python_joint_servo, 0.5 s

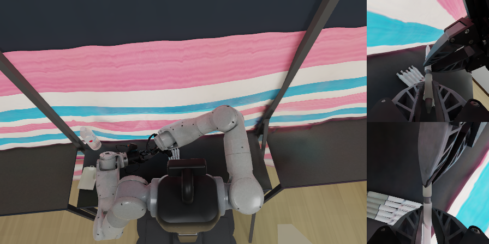R joints -163 93 146 -97 51 39 22, 352 137 118, 22 20 -95, 75 59 30, 10. L joints 108 -60 -106 -99 -23 40 -74, 320 185 111, 33 -88 -34, -64 -47 61, 10. Camera -189 2 1287, 52 1 -85, -1 -100 -2
right.servo_j([-2.850, 1.619, 2.545, -1.690, 0.892, 0.676, 0.392])
right.gripper.move(0.010)
left.servo_j([1.888, -1.050, -1.852, -1.735, -0.398, 0.704, -1.294])
left.gripper.move(0.010)

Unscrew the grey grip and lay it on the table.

right.servo_j([-2.850, 1.619, 2.544, -1.690, 0.891, 0.676, 0.394])
right.gripper.move(0.000)
left.servo_j([1.917, -1.023, -1.866, -1.734, -0.422, 0.689, -1.298])
left.gripper.move(0.000)
